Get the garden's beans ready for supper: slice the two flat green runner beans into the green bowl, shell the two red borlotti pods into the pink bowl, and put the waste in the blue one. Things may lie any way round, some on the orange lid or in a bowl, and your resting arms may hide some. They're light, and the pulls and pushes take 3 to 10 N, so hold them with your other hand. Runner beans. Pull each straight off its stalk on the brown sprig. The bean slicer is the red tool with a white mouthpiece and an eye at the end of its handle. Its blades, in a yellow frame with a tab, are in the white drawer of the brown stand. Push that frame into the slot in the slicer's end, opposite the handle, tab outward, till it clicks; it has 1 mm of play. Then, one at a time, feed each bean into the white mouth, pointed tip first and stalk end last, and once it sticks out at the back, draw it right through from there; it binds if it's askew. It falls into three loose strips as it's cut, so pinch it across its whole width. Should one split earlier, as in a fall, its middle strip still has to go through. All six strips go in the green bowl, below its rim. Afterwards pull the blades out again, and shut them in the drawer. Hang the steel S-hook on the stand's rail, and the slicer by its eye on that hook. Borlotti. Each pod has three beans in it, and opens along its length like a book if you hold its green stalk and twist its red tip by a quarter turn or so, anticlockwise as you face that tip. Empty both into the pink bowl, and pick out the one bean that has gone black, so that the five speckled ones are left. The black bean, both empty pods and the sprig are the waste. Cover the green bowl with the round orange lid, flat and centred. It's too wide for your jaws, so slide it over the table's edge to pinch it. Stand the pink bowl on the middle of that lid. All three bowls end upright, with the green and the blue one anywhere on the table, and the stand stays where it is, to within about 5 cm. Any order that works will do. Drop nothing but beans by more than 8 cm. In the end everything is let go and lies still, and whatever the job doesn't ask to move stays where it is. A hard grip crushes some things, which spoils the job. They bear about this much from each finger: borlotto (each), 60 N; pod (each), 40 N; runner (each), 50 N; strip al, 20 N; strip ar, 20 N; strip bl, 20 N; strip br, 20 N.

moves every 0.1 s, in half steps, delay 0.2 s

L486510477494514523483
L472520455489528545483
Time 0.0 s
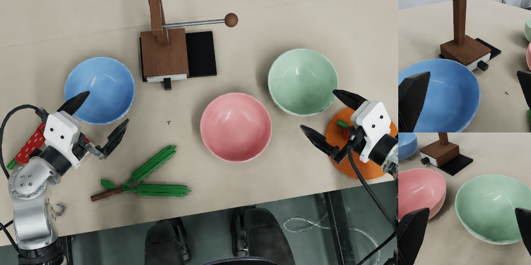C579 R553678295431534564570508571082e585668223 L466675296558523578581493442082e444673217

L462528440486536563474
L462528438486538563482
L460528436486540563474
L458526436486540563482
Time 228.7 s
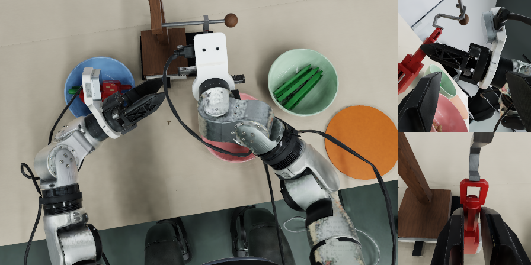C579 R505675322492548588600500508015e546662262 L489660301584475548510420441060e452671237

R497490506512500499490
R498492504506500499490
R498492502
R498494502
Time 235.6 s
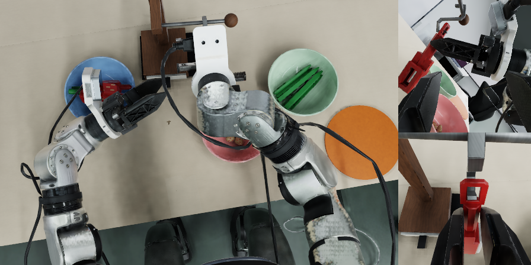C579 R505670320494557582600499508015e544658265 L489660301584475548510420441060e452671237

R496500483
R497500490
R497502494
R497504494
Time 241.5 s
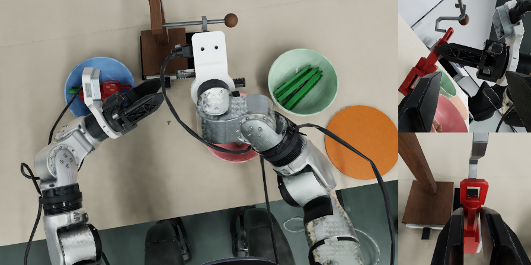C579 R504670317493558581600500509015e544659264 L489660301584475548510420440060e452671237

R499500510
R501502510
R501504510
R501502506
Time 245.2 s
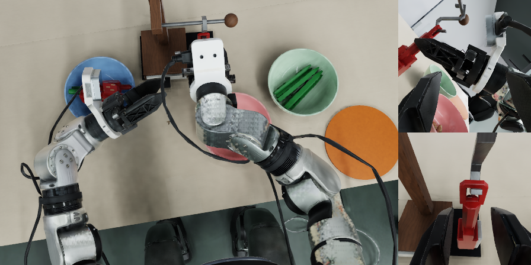C579 R504674323493539592600500508035e547664261 L489660301584475548510420440060e452671237

R502492484
R503486470
R502484464
R502488478
R504488482
R506490484
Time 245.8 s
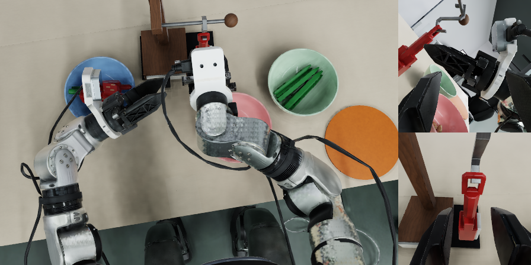C579 R504672319492538592600499509035e547665261 L489660301584475548510420440060e452671237

R504492482
R502492484
R504494484
R502494484
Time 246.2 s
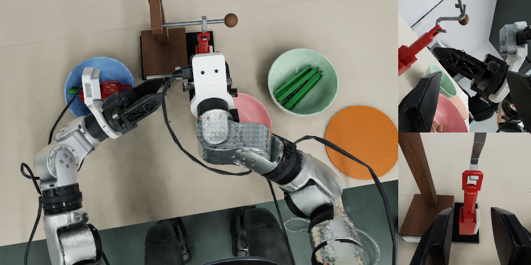C579 R504670316493538592600499508035e548665260 L489660301584475548510420440060e452671237

R502494484
R501496490
R501500494
hold
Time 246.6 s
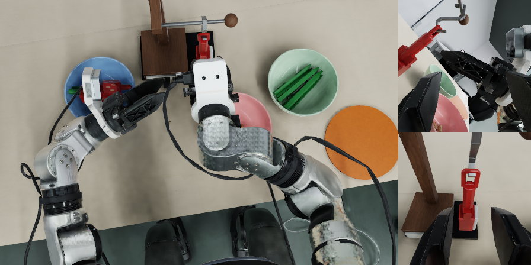C579 R504669314493538592600499508035e548666260 L489660301584475548510420440060e452671237

Re492506495
Re492506495
hold
hold
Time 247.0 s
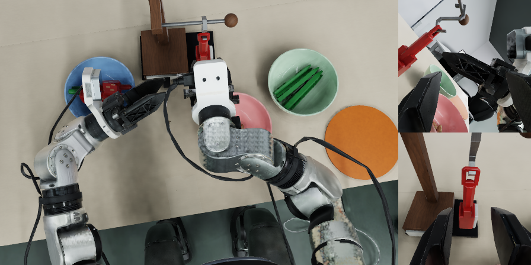C579 R504669313492539592600500509035e548666260 L489660301584475548510420440060e452671237

hold
hold
R547498497496484498490 L481502492508490517500
R595498491495466493490 L459502486517482534500
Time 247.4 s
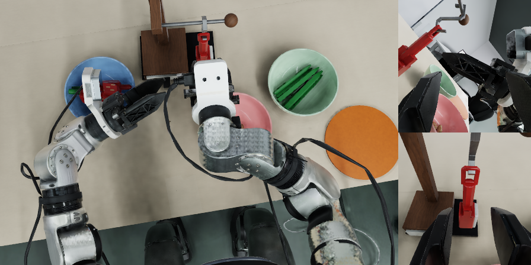C579 R505669313493539592600500508035e552666259 L489660301584475548510420440060e451671236

R626496484491452491483 L444500480524476545500
R615490475490444495488 L441498482524476547500
R615496475485446492486 L441500482523474549500
R621502480483450490492 L439498482525474549500
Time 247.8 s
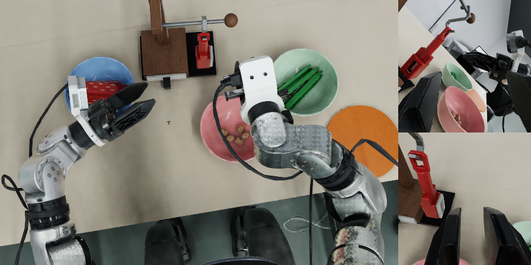C579 R526670312476544587595494529015e570662254 L481662298583489555534431436060e446670230

R624514486477456484490 L439498482525474549500
R631524493472462479495 L437496484525474551500
R631538497465468470500 L437496484523472551500
R635558497457472464500 L435494484523472551500
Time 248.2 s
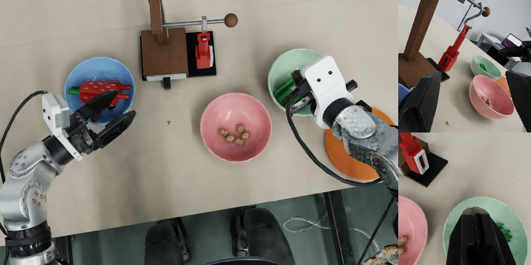C579 R547673308458559569582492557000e586650245 L472663294575505566560453435060e441668221

R637576496452476455500 L435494484521472550500
R643586492449480449500 L433492483521472552500
R648592487445482444500 L433492483521470552500
R648594483443480444500 L431490483523470553500
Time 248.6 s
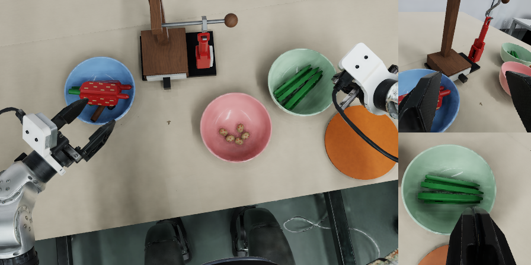C579 R567682309462582544567491574000e585642248 L462664290561517577579480442060e439665212

R610562483460490460500 L453490491517480536500
R570532479478498476500 L472490497510490521500
R538506486493504489500 L486494501503494508500
R515500495 L488498499502496504500
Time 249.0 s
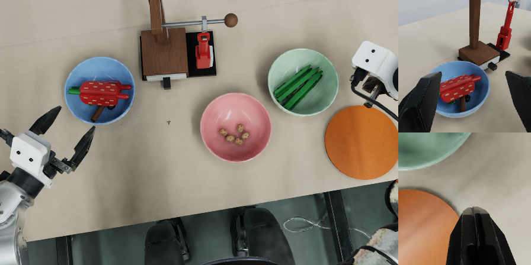C579 R584693307481596520558495582000e578643257 L455664289549521585587502450060e438664206

R515500495 L488500499
R510498497 L488502499
R508498499 L490504499
R506498499 L494502499
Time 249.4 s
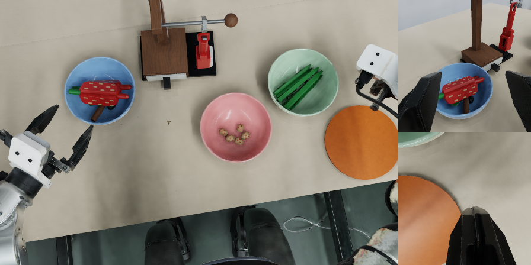C579 R585693307482597519557495582000e578643257 L455663289547521586587504451060e438664206

R504498500
hold
hold
hold
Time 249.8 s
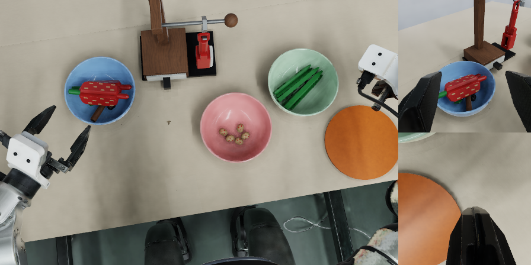C579 R586693307482597519558495581000e578643257 L454664289547521586587504452060e438664206

R504524498500504502500
R508548497500508502500
R507558495500508502500
R505554494502506502500
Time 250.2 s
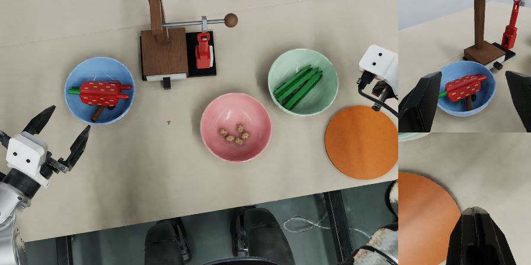C579 R586696306483597519559495580000e578644257 L454664289546521586587504452060e438664206

R501532486
R496518478
R487504467
R481502464
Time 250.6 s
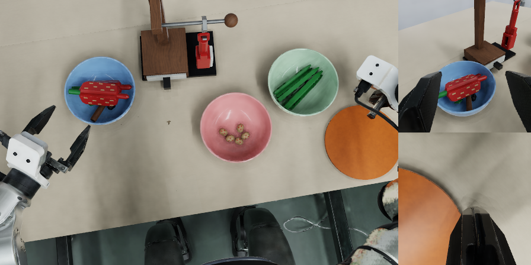C579 R588703303484597520562494578000e579647255 L454664289546521586587504452060e438664206

R479500464
R480500480
R484500482
R490500483
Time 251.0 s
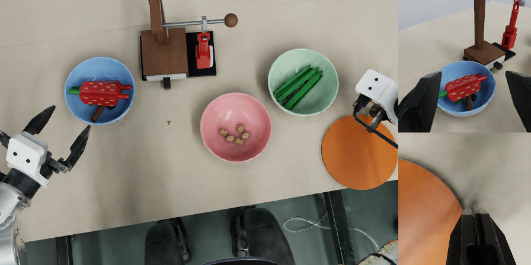C579 R586703298483597520562495579000e585645248 L454664289547521586587504452060e438664206

R494500479
R492500483
R494500483
R494500483
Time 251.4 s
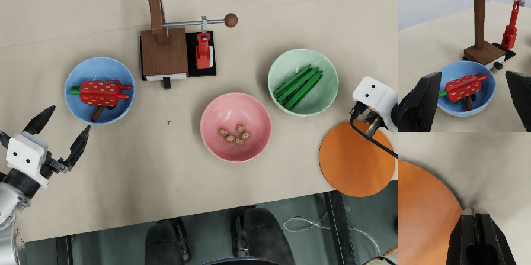C579 R585703295483597520561495579000e587644246 L454664289547521586587504452060e438664206

R496500483
R495500489
R496500496
hold
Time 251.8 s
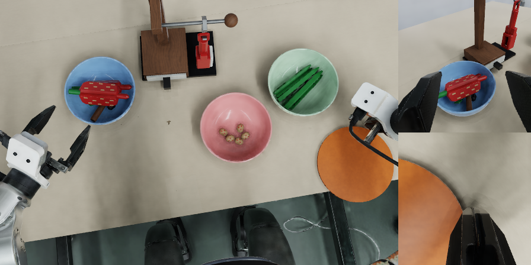C579 R585703292483596520561495579000e588643244 L454664289547521586587504452060e438664206

hold
hold
R501488506
R503476514
R505454507501504490500
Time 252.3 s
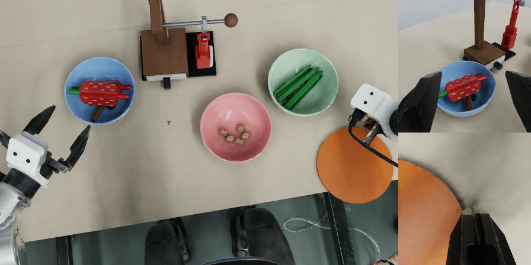C579 R584703292482596520562495579000e588642244 L454664289547521586587504452060e438664206

R513440493502508478500
R524456464512504457514
R529478447524498442509
R533494435531492435511
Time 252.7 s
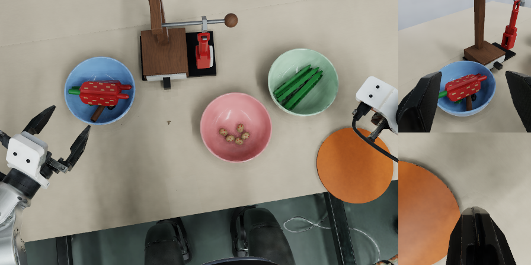C579 R587694292495597524563485576003e589637241 L454664289547521586587504452060e438664206

R526494440535490435505
R528494442535490435511
R530494441535490433508
R528496436539488435513
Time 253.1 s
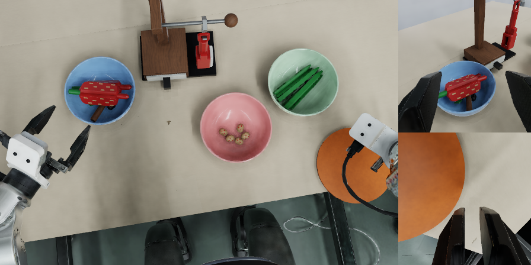C579 R594694280531586541547449572017e592632233 L454664289547521586587504452060e438664206

R527498432542484438509
R509504433549474453509
R496508435556466463505
R477512445560454482500
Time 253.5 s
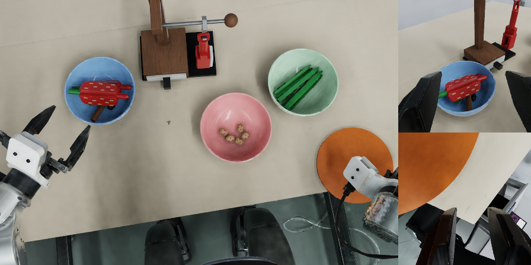C579 R600695268555557562516420558031e593636229 L454664289547521586587504452060e438664206

R462514454561448496500
R454516459558442506500
R446522456551438513500
R444526452547436515500
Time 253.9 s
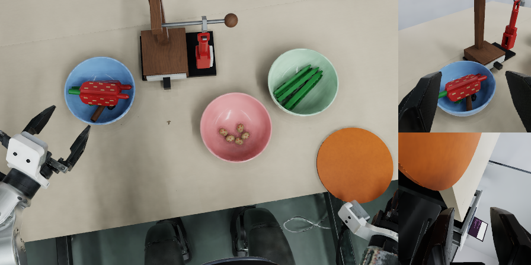C579 R596697260537524590497404527034e594645220 L454664289547521586587504452060e438664206

R445530446545436516500
R462522456525456511500
R480510474510476503500
R493502489500490500500
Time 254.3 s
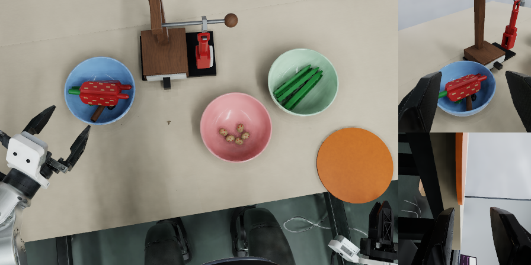C579 R588702254505498600501400498034e592653212 L454664289547521586587504452060e438664206

R495506485
R494508483494498501500
R494508483494498501500
R495508485494500501500
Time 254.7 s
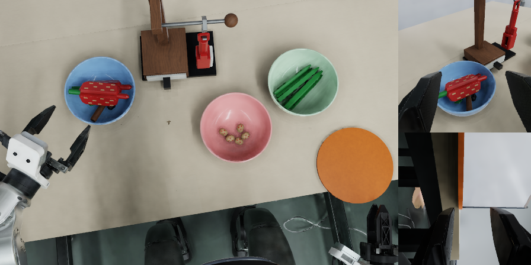C579 R588701255501496600500400496034e591655209 L454664289547521586587504452060e438664206

R497506490
R499502494
hold
hold
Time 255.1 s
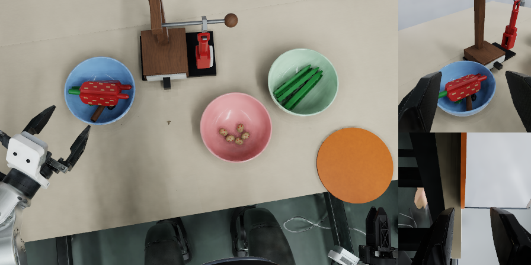C579 R587702253501498600501400498034e591655209 L454664289547521586587504452060e438664206

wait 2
R503504512
R506506525
R507508533
R509508533
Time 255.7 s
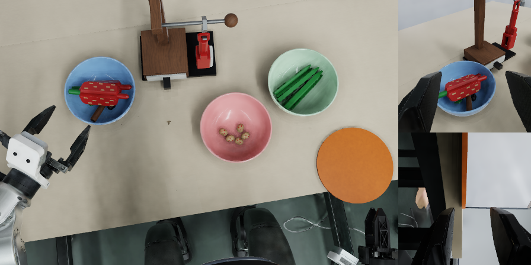C579 R587702254500499600502400499034e591655209 L454664289547521586587504452060e438664206

R509504527e495506487
R508502523e494506481
R502496516
R500494516
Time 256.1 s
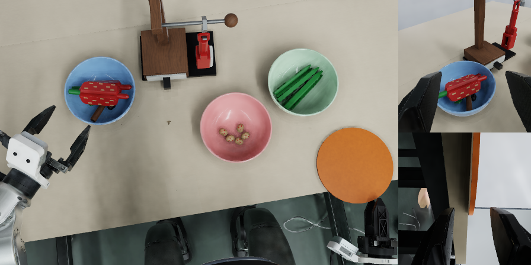C579 R588704257502501600502400501034e591656210 L454664289547521586587504452060e438664206

R501498508502498500466
R502500504502500500466
R502500504502500500480
R500498504
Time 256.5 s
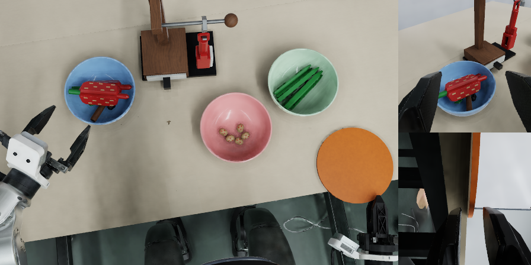C579 R588703259501500600501400500004e590656208 L454664289547521586587504452060e438664206

R500498504
hold
R500484502
R500470502
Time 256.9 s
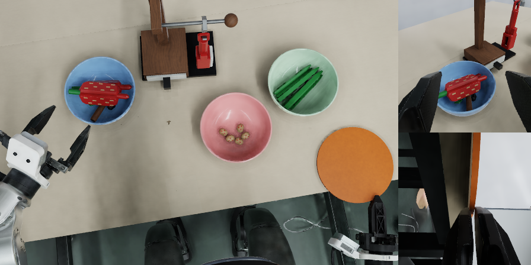C579 R588703259501499600501400499004e591655208 L454664289547521586587504452060e438664206

R500456502
R500452502
R500466502e505474488
R500482504e499490488
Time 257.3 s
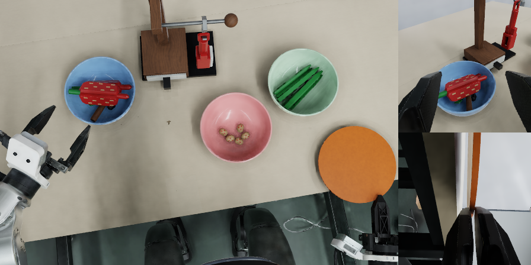C579 R588698259500500600501400500004e592652208 L454664289547521586587504452060e438664206

R499492506
R495494506
R496496502
R496496500
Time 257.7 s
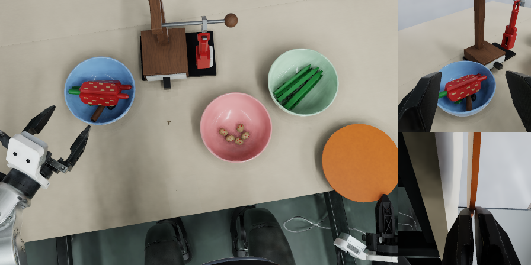C579 R589696259501500600501400500004e592650207 L454664289547521586587504452060e438664206

hold
hold
hold
hold
